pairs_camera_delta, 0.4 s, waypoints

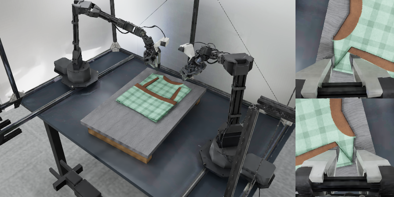R 196 -105 1499, -34 51 79, 75 -36 55, 25. L 49 -167 1583, 39 83 40, -34 53 -78, 26. Camera 989, 0 -79 -62

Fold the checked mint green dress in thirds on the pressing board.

R: position x=+3 y=+2 z=+9 rotation rx=+2.2 ry=+2.7 rz=-1.4 grip=+1 | L: position x=+8 y=-4 z=+6 rotation rx=+3.8 ry=+0.8 rz=-2.9 grip=+1
